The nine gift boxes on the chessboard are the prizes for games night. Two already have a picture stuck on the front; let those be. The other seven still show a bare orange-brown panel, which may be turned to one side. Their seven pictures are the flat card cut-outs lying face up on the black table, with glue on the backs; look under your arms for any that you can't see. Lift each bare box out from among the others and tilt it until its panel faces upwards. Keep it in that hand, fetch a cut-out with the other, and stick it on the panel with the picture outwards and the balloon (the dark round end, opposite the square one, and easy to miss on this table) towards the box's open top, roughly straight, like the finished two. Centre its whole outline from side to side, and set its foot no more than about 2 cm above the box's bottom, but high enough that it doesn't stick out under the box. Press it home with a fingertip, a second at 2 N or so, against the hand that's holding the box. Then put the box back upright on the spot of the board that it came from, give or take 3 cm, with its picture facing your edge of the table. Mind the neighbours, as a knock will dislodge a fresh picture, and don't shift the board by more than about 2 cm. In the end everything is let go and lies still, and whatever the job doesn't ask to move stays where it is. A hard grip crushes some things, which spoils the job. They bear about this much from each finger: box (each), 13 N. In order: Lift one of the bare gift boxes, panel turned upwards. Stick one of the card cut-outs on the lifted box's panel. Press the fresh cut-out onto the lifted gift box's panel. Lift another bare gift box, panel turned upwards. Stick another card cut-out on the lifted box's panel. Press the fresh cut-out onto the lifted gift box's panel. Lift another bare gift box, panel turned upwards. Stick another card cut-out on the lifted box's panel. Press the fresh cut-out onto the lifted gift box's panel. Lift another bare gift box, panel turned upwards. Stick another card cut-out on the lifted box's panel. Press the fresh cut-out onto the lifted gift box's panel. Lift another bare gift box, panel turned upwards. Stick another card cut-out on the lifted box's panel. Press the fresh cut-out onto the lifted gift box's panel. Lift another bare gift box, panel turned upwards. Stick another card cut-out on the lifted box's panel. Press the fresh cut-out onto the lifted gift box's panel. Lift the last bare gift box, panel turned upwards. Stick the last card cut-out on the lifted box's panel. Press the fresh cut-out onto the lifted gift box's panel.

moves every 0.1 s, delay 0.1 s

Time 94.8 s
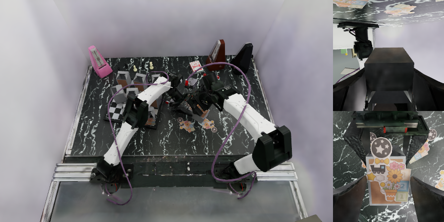C562 R530700367456581538563498578071 L530714366563558449564498577062

hold
hold
hold
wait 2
R500501499499500500514
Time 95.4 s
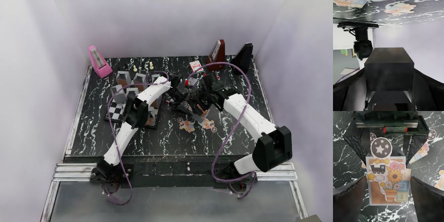C562 R530699367456581538563498578071 L530714366563558449564498577062

R500501499499500500511
R500501499499500500508
R500502499 L499506499
R500501499 L498508500
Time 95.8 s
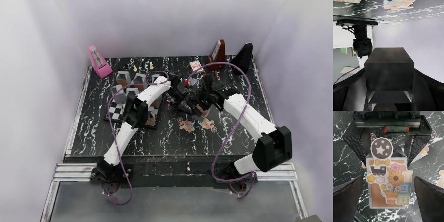C562 R530699367456581538563498578083 L530713366565556449564497577062

L498508500
R501493498502500502500 L498508500
R501484497505500503500 L498507499
R503479499506501504500 L498507499
R505475500507502504500 L498506500
R512480511506505503500 L499504501
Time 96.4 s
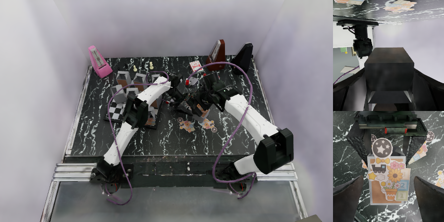C562 R530696367454579540563497578082 L530714366564556448564498577062

R517486520504508502500 L499502501
R516490521502508501500 L500502501
R516495523501507500500
R512502521499506500500
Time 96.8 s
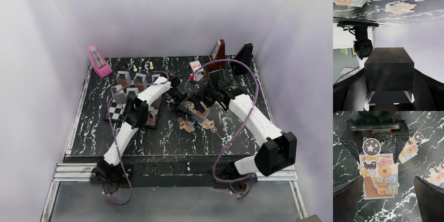C562 R533692370455577545567495574082 L530714366564557448564498577062

R513506519498506499500
R509509514497504499500
R505507510498503499500
R503506507498502499500
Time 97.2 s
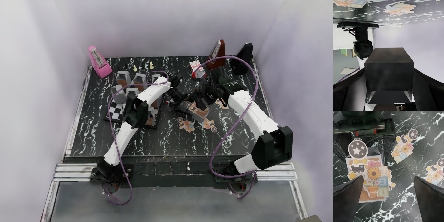C562 R536695374458579545570497572082 L530714366564558449564498577062

R502506505
R501506505498501499500
R501506504
R501508504498501499500
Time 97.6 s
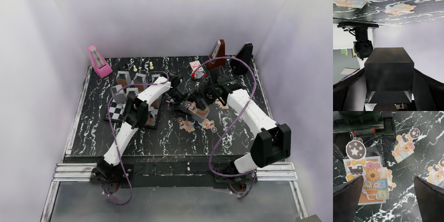C562 R536697374458580543570498572082 L530714366564558449564498577062

R501507504498501499500
R501505504
R501504504
R502502504
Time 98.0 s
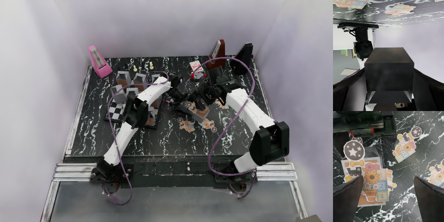C562 R536699374459581541570499572082 L530715366563558449564498577062

R502502504
R502502504
R501502504
R501502503
R501501503
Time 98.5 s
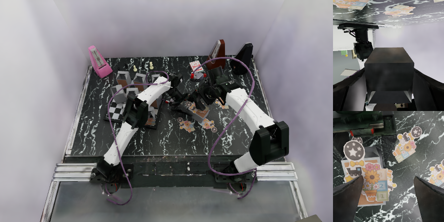C562 R536699375459581541570499572082 L530715366563559449564498577062

R501501503 L501498499
R501500503 L501498499
R502500502 L500498499
R502500502 L501498499
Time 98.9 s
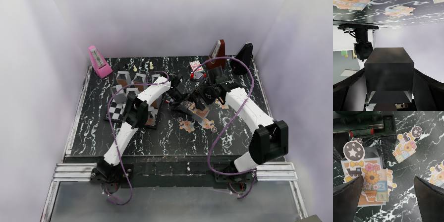C562 R536700375459582541570499572082 L530715366563559449564498577062

R502500502 L501498499
R502500502 L501498499
R501500502 L500498499
R501500502 L500498499
R501500502 L501498499
L501498498
L501498499
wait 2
L500498499
L500498498
L500498499
L500499498
R501492500503500501500
R501484499505500502500
R502470497509500503500
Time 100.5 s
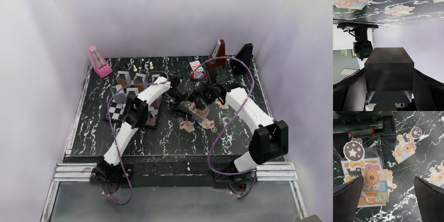C562 R536699375458581541570500572082 L530715366564558449564498577062

R503457496513500504500
R503447495516500505500
R502441492517500506500 L497506502504500505500
R506454504514504505506 L496507502504500505500
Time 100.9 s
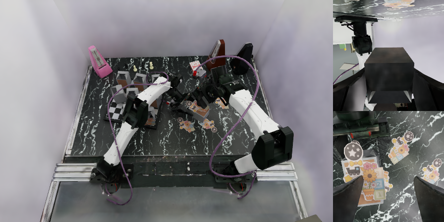C562 R537692376458576549571494570082 L530713366566553447563498577062

R512469516510508504506 L497507502504500505500
R519486529507513503505 L496508501506501507500
R522496534504516503500 L495508500507502507500
R519500534504515502500 L495507498508503507500
